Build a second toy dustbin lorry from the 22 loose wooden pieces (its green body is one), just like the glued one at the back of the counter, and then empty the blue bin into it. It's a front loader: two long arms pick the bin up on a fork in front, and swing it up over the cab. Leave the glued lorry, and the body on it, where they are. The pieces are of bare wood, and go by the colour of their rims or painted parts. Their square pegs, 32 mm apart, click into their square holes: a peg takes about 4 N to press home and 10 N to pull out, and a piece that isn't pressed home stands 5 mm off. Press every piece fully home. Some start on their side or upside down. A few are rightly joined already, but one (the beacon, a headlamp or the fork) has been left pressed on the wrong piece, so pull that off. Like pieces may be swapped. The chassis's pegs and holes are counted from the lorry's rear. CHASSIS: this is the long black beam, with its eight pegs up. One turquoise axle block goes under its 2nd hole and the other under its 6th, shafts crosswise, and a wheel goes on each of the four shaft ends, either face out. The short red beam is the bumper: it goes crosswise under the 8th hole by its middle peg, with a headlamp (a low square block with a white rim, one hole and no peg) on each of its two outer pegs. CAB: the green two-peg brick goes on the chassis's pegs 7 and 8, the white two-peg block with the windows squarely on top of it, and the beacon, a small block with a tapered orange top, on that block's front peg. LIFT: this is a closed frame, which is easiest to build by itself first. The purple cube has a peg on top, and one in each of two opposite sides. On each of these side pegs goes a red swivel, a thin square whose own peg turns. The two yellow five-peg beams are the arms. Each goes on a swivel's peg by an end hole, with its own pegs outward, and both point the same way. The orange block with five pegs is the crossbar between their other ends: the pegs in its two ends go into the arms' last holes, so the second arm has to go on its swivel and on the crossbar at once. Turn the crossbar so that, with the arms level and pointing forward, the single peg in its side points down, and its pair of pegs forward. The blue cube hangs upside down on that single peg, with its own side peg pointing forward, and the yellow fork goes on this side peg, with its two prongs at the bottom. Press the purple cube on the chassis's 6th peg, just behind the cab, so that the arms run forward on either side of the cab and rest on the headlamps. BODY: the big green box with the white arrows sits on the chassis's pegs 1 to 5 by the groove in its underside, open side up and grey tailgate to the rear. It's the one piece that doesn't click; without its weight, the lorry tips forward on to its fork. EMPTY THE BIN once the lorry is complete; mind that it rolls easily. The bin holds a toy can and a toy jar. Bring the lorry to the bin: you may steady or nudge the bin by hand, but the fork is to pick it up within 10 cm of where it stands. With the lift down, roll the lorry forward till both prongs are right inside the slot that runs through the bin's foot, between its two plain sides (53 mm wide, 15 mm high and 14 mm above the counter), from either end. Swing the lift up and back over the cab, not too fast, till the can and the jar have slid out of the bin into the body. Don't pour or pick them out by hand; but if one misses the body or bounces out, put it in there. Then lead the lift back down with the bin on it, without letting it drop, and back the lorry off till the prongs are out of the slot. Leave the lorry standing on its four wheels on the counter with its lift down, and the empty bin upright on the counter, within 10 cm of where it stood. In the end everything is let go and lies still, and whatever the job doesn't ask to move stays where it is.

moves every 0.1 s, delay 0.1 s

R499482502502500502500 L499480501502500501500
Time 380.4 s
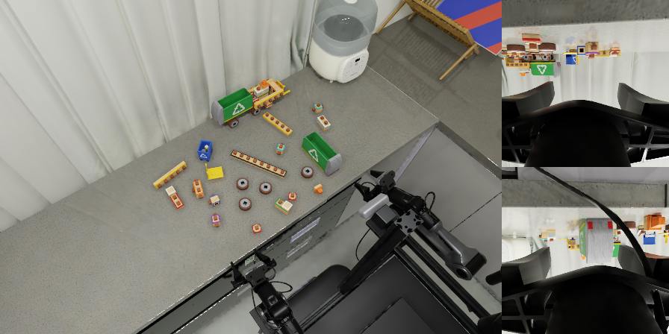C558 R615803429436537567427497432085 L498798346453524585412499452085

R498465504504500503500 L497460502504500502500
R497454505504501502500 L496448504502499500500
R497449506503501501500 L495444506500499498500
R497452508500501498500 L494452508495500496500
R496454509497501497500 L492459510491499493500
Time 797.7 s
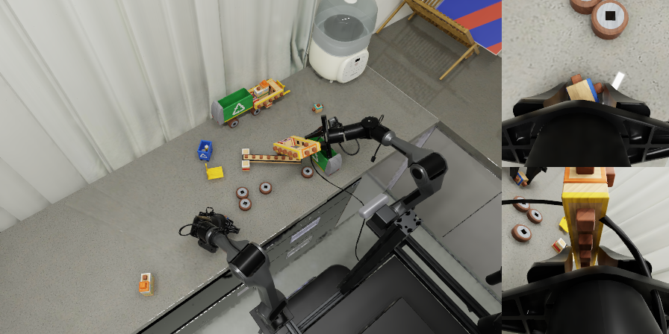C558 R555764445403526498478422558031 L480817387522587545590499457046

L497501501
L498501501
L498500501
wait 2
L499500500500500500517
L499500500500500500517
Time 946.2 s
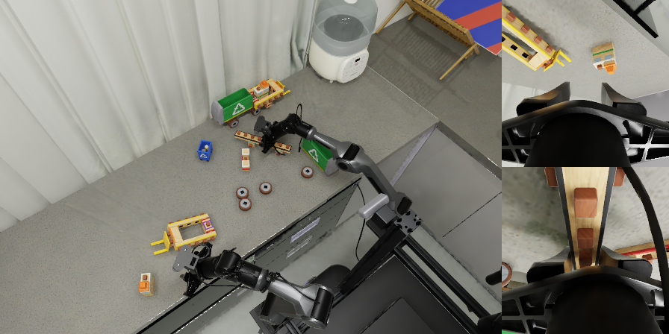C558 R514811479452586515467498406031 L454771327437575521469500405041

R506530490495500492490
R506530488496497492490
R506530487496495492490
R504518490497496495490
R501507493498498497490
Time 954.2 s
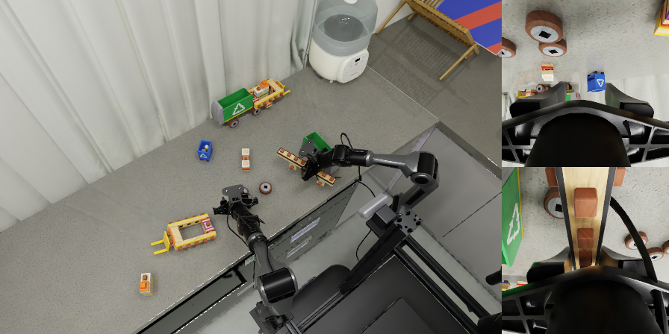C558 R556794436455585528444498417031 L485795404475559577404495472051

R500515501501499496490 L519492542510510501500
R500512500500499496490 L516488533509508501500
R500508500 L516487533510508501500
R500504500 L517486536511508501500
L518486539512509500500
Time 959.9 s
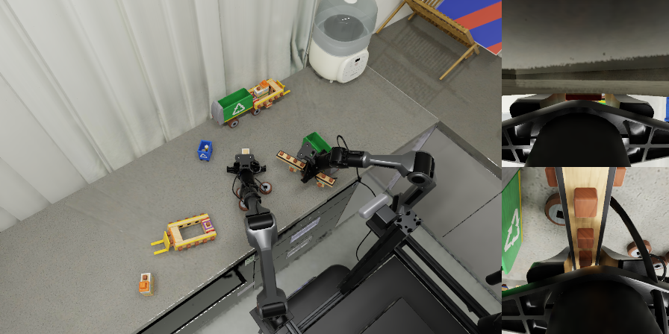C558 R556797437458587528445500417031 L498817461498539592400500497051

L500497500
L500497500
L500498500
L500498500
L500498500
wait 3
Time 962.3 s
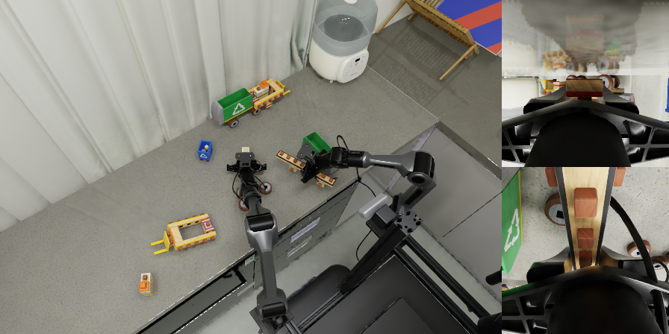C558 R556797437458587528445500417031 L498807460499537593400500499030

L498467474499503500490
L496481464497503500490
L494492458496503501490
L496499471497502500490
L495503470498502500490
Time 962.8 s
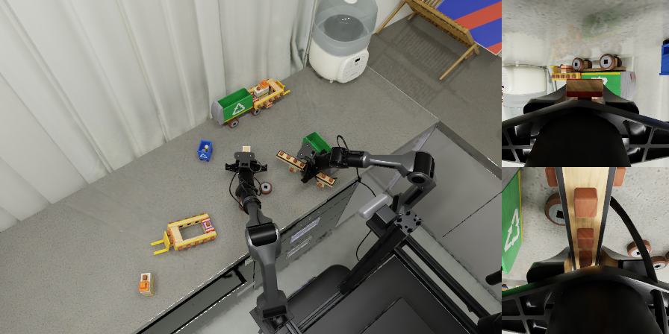C558 R556797437458587528445500417031 L498796448503537593400500503030

L496507465498502500490
L496510458497503500490
L495511468497502500490
L495514469497502500490
L496519465497502500490
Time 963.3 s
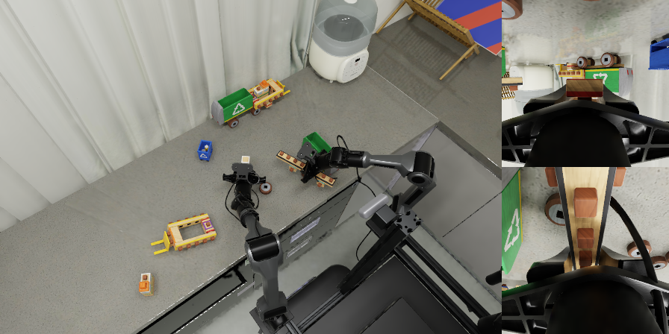C558 R556797437458587528445500417031 L498795433508536593400499509030

L495522461496502499490
L495521468496502500490
L496523475496501500490
L496526480497501499490
L496528483496501499490
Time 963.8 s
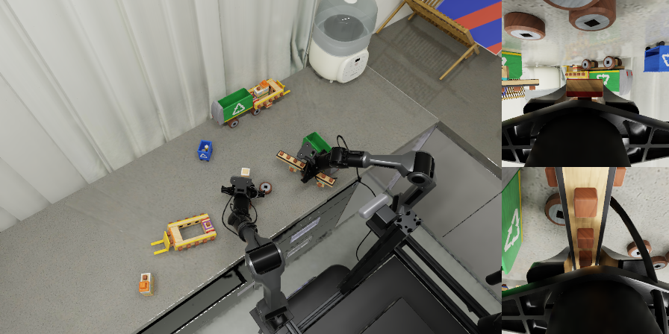C558 R556797437458587528445500417031 L498797422511536593401498513030

L495526486496500498490
L495524488496499498490
L496522490497500498490
L496522491496500499490
L496522492496499498490
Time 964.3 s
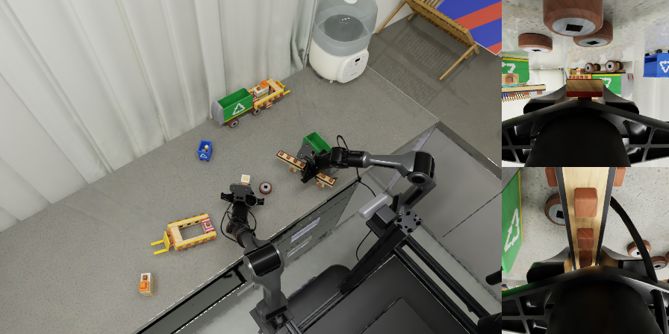C558 R556797437458587528445500417031 L497800417513536593401498515030

L497523491496499498490
L497523491496499498490
L497520494496499498490
L496518496496498497490
L496517498496498497490
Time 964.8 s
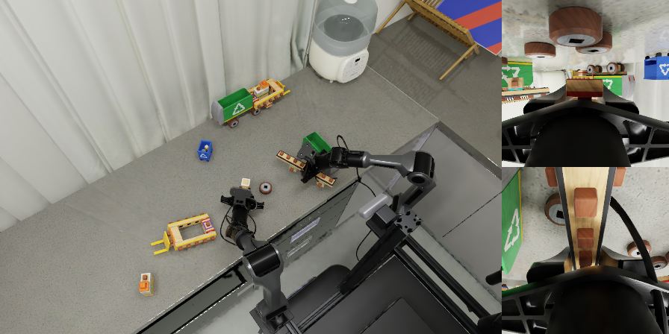C558 R556797437458587528445500417031 L498802415514536592401497516030

L497517498496498497490
L497517498496498497490
L497517498496498497490
L497516498496498497490
L497512499497499498490
L498507500
L498503500
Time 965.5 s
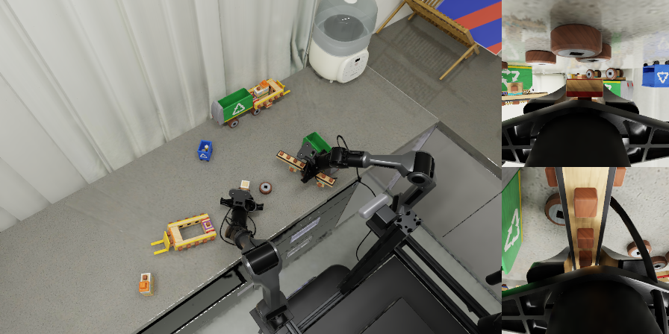C558 R556797437458587528445500417031 L497806414514539591401500515030

hold
hold
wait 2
L500504500
L500508500
L501509501
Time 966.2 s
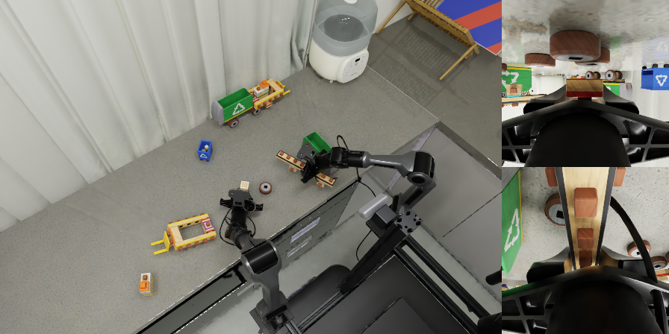C558 R556797437458587528445500417031 L497807414514539591401500515030

L501509500
L501508500
L502508500
L502508500
L502505500
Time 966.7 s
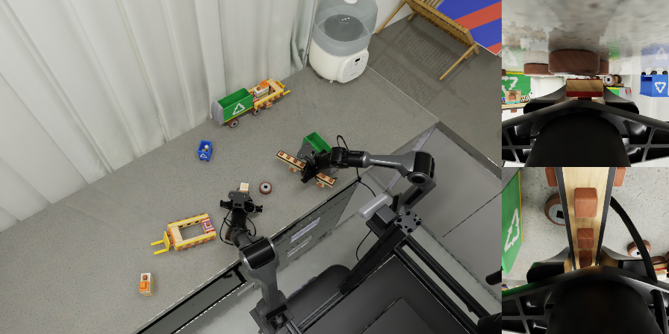C558 R556797437459587528445500417031 L496811414513539591401501514030

L502501499
L502500499
L502500499
L502500499
L502500499
L502500499
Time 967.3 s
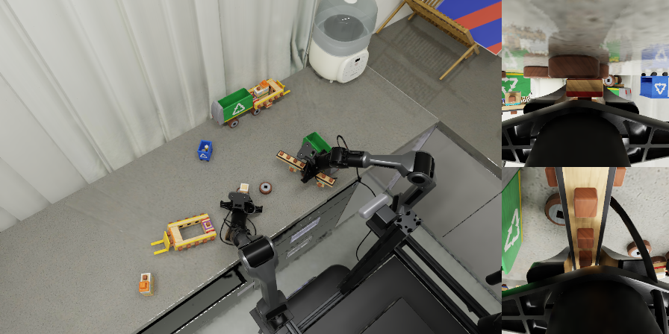C558 R556797437459587528445500417031 L496812414514539591401500515030

hold
hold
hold
L500500500500500500522
L500500500500500500522
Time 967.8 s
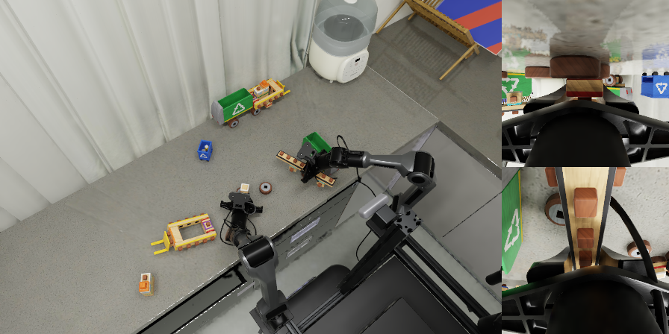C558 R556797437459587528445500417031 L497812414514539591401500515034

L500500500500500500517
hold
hold
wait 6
L499491493
L498483485
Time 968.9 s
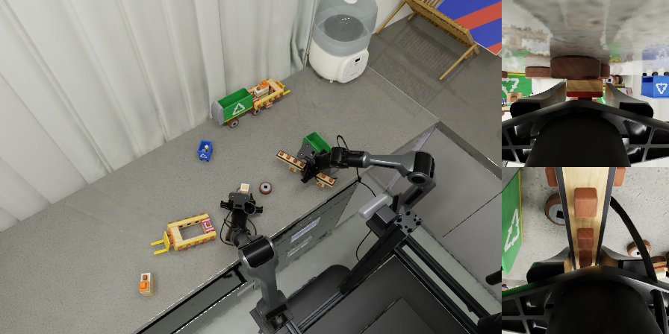C558 R556797437459587528445500417031 L497811414514539591401500515051

L498476479
L497474477
L495479479496493499500
L492484482494487497500
L488490487493481495500
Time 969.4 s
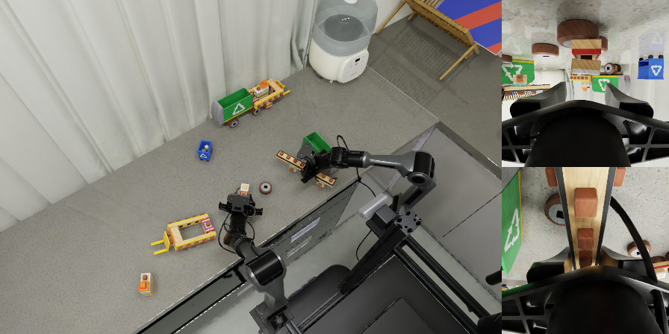C558 R556797437459587528445500417031 L496799406510537592401500511051

L486494491493478492500
L483497493493476490500
L482499494493476489500
L482499495493477488500
L482497497493478487500
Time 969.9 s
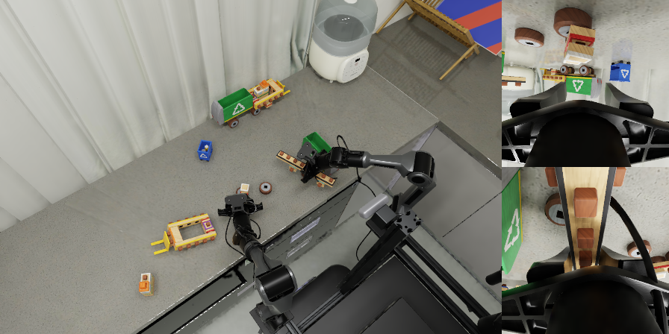C558 R556797437459587528445500417031 L491796403488544589402511481051

L482495498494478486500
L483495499494479486500
L485497499495482488500
L488498499495486490500
L488498498495486490500
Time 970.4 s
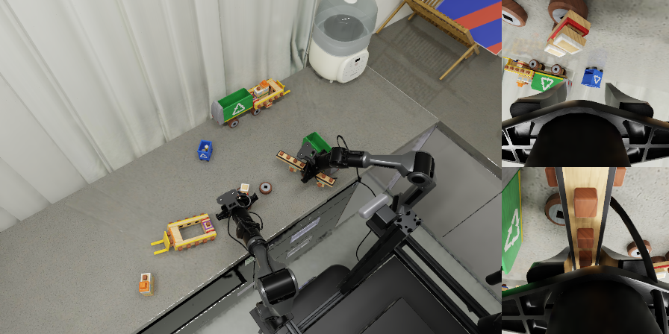C558 R556797437459587528445500417031 L485794403474552582415528455051

L488498499495485489500
R491493490503495499490 L488499499494486488500
R482485480506490498490 L489501499494486488500
R479483477507489498490 L491503499494489490500
R477489474507489498490 L491503498494490491500
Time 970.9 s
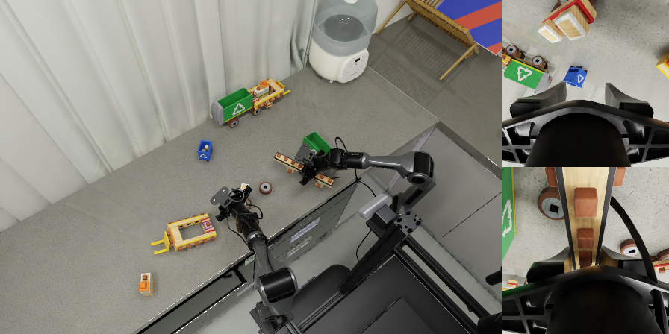C558 R551793430456586528454506411031 L481792403468559574433541438051

R476496473507489497490 L491503498495490491500
R474500471507489496490 L490502498495490490500
R482500481506493497490 L491503498495493493500
R482501481506493498490 L491503498495493493500
R479503479507492498490 L491502497494492493500
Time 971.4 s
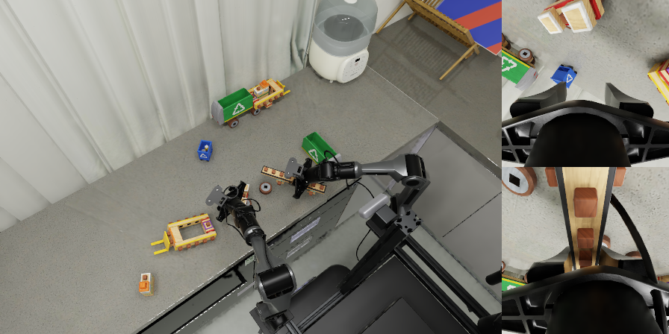C558 R542794420456585527467513406031 L480792403468565569446548430051

R475505474508490498490 L490502497494491491500
R482503481506493498490 L492502497495493494500
R486507485506493498490 L493503497495493493500
R488510489507493499490 L493503497495493492500
R488511490507493499490 L492502496495493492500
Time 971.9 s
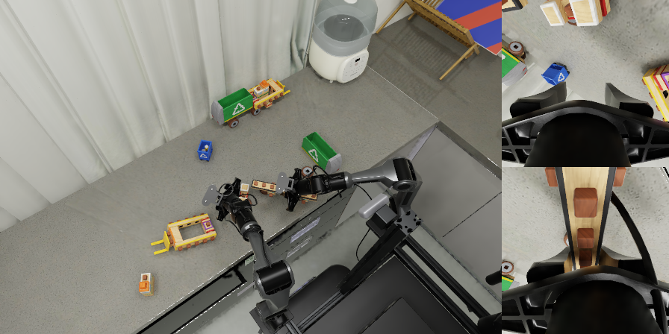C558 R534799411456585528480521404031 L477791403469570564460552424051

R487509490506493500490 L493502495495494493500
R491504494505495500490 L495503495495496496500
R495498498504498501490 L493503496495493492500
R498493501503499502490 L491502496495490487500
R499491504 L489502495495487482500
